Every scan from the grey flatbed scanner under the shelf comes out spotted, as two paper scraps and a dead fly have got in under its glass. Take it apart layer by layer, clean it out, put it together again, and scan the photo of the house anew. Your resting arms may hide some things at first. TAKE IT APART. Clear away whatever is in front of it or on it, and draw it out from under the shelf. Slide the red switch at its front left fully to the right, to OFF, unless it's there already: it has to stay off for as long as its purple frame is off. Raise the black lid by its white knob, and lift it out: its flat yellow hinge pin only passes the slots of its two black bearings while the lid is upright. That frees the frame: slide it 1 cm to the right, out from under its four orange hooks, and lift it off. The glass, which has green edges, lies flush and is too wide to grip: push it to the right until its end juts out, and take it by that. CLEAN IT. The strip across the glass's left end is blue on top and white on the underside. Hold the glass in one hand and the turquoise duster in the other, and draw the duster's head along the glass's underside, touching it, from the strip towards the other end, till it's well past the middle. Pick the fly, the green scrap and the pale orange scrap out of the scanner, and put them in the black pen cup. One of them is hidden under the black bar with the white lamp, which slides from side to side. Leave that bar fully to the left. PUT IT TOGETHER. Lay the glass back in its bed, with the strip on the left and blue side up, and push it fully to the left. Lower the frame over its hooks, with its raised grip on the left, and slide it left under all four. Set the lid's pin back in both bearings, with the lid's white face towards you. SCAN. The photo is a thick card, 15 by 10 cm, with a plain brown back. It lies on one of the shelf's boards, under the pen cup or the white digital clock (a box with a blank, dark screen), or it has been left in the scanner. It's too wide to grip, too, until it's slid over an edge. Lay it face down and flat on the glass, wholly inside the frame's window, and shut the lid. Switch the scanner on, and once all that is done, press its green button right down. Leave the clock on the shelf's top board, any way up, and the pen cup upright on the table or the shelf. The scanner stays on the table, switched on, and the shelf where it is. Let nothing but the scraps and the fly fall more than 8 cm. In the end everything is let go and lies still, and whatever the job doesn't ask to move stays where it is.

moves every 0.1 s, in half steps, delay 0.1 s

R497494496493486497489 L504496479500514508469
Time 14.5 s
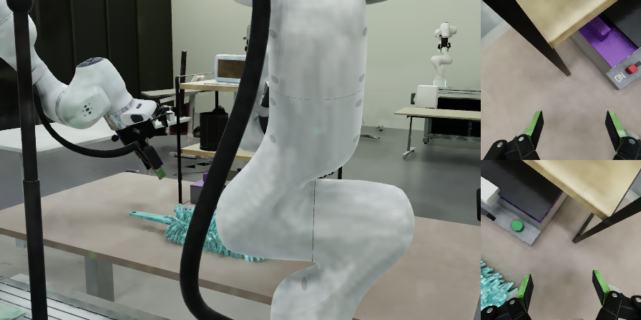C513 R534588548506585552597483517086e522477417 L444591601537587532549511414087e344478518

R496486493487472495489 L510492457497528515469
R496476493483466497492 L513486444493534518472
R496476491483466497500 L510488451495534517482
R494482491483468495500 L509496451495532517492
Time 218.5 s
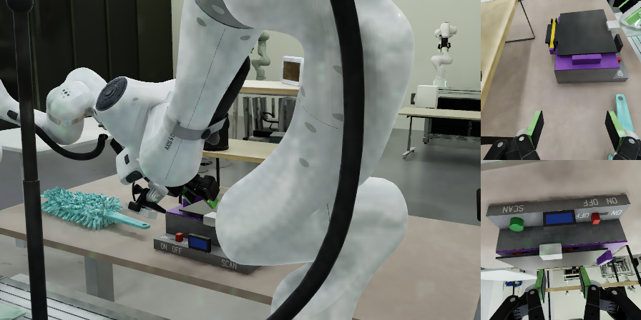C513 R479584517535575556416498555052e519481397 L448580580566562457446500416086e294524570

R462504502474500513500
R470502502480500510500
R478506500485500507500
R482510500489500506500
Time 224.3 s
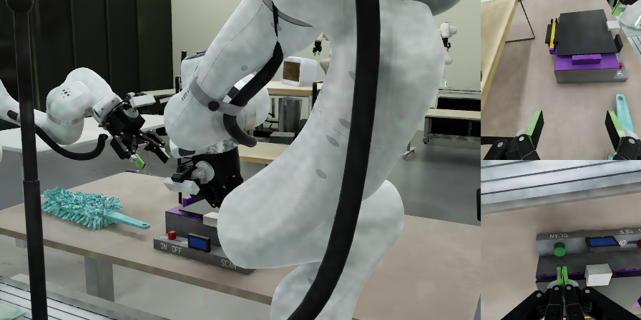C513 R496592506514597522416500555000e532482392 L448580580566562457446500416086e294524570

R507514505
R507514505
R507512503
R505506503
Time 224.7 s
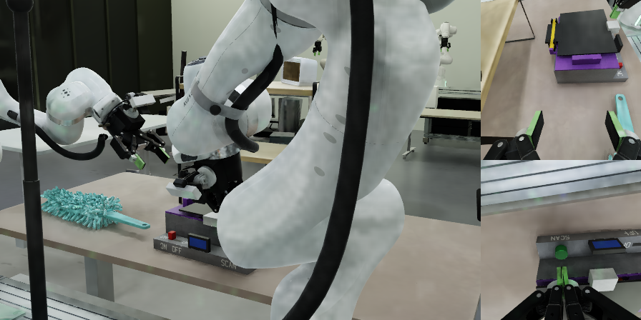C513 R497595505514597521417500556000e532482394 L448580580566562457446500416086e294524570

R503500505
R503500504
R503500504
R503500504
hold
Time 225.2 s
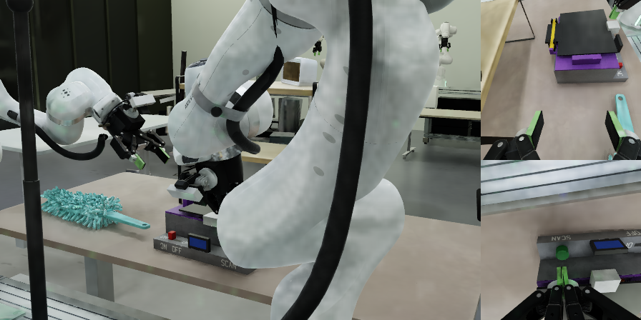C513 R497595506514597521417500556000e531482394 L448580580566562457446500416086e294524570

hold
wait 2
R501516504
R501530506
R502534508
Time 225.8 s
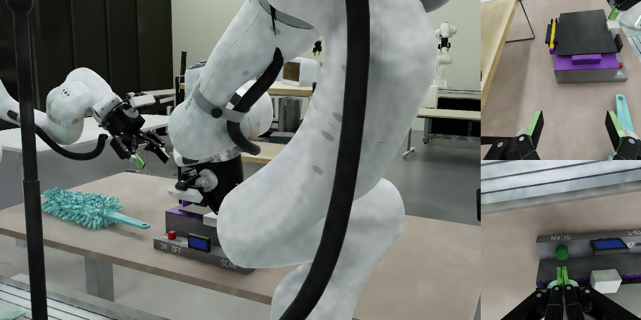C513 R497598507514597521417500556000e530481396 L448580580566562457446500416086e294524570

R501524504
R502516500
R502512498
R500510500
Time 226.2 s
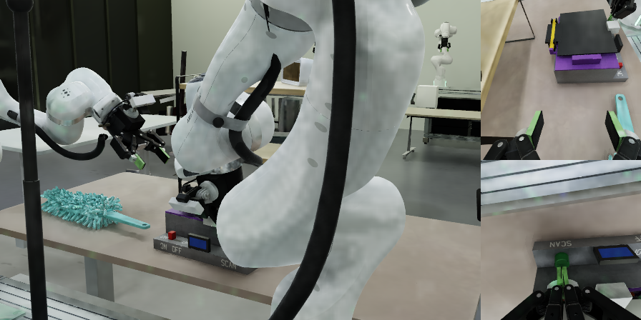C513 R498602507514597521417500556000e528480400 L448580580566562457446500416086e294524570

R500510500
R500512500
R500512500
R500510500
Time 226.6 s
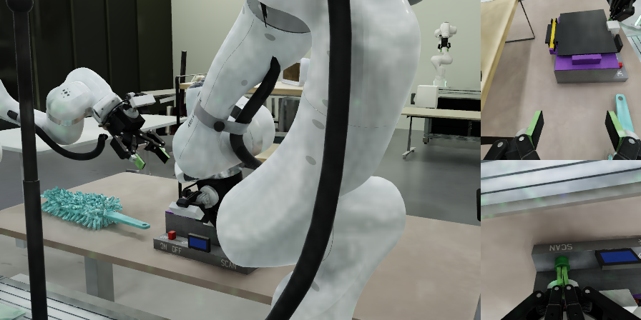C513 R498604507514597521417500556000e528479401 L448580580566562457446500416086e294524570

R500512500
R500510500
R502508498
R501508496
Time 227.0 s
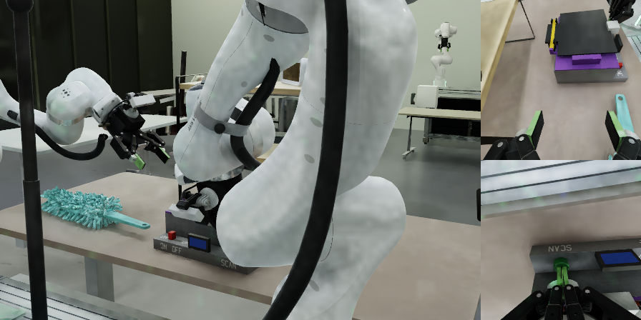C513 R498605508514597522417500556000e527479402 L448580580566562457446500416086e294524570

R501508496
R501508496
R501508496
R501508496
R501508496
R500468492498500500540
R500428488498500500540
R503396483498500500537
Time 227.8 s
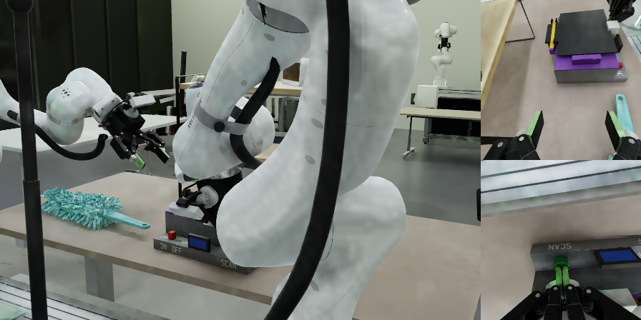C513 R498598507514597522417500556012e529481398 L448580580566562457446500416086e294524570

R507400482498500500527
R523416491498498500518
R534418497498498500509
R549420500
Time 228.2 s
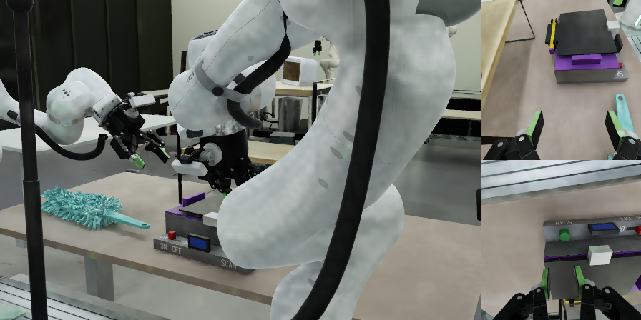C513 R502579506515596522417500555040e536486385 L448580580566562457446500416086e294524570

R556424503
R560428506
R560428504
R533456500
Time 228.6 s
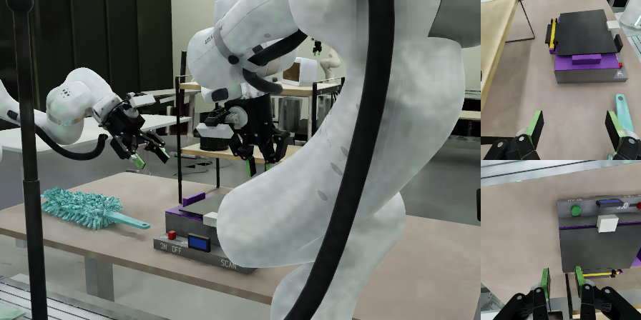C513 R514563508515596522417500556040e538489379 L448580580566562457446500416086e294524570

R509488496
R493508495
R496502499
hold
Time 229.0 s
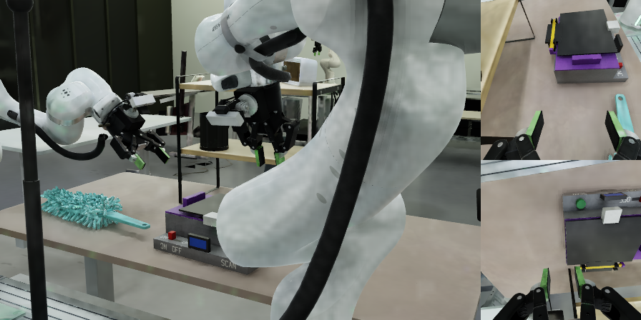C513 R515561508515597522417500555040e538490378 L448580580566562457446500416086e294524570

hold
hold
hold
hold
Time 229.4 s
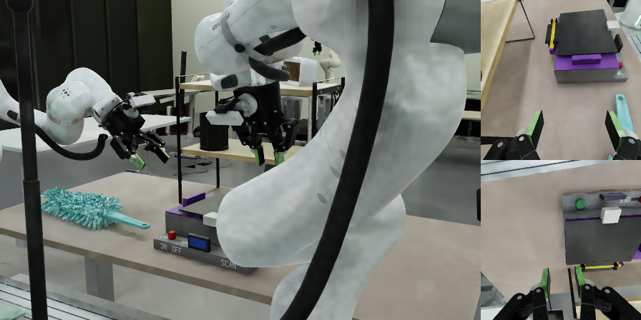C513 R515561508515597522417500555040e538490378 L448580580566562457446500416086e294524570

hold
hold
hold
hold
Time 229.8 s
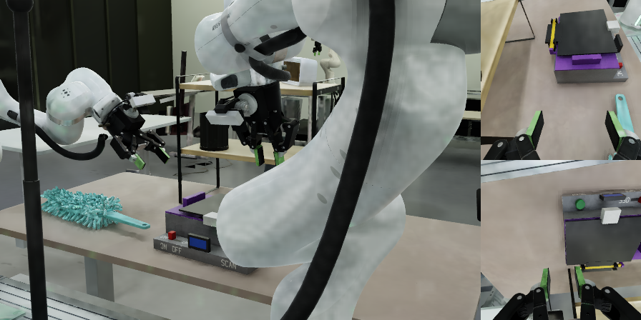C513 R515561507514597521417500555040e539490378 L448580580566562457446500416086e294524570

hold
hold
hold
hold
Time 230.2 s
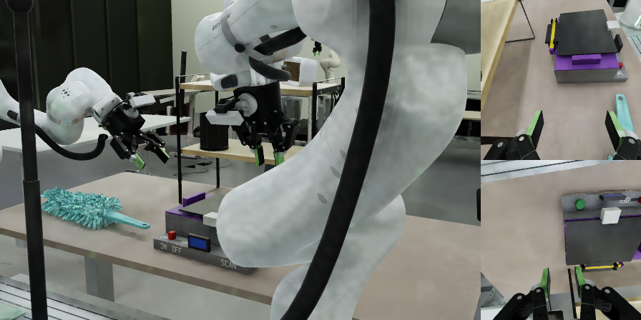C513 R515561507514597521417500555040e539490378 L448580580566562457446500416086e294524570

done
